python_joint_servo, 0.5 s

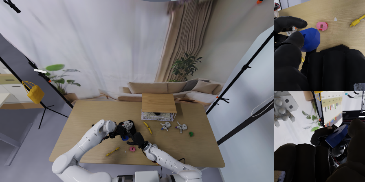R joints -77 -63 31 -91 -56 -7 -45, 368 102 215, 3 98 -19, -75 -10 -66, 58, tips -16 -109 213, 0 -179 209, -20 -127 106, -7 -125 94, 13 -116 90. L joints 37 -30 -32 -111 -7 34 -57, 370 128 233, -54 -65 -54, 67 5 -74, 18, tips -12 138 205, 4 160 197, -19 130 105, -5 128 94, 12 123 87. Camera -52 61 1270, 67 -4 -74, -5 -100 1
right.servo_j([-1.344, -1.094, 0.536, -1.593, -0.970, -0.130, -0.785])
right.gripper.move(0.058)
right.move_thumb(-0.016, -0.109, 0.213)
right.move_index(0.000, -0.179, 0.209)
right.move_middle(-0.020, -0.127, 0.106)
right.move_ring(-0.007, -0.125, 0.094)
right.move_little(0.013, -0.116, 0.090)
left.servo_j([0.642, -0.523, -0.556, -1.936, -0.119, 0.588, -0.997])
left.gripper.move(0.018)
left.move_thumb(-0.012, 0.138, 0.205)
left.move_index(0.004, 0.160, 0.197)
left.move_middle(-0.019, 0.130, 0.105)
left.move_ring(-0.005, 0.128, 0.094)
left.move_little(0.012, 0.123, 0.087)

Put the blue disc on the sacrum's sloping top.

right.servo_j([-1.335, -1.141, 0.523, -1.558, -0.985, -0.115, -0.783])
right.gripper.move(0.056)
left.gripper.move(0.000)
left.move_thumb(-0.013, 0.138, 0.205)
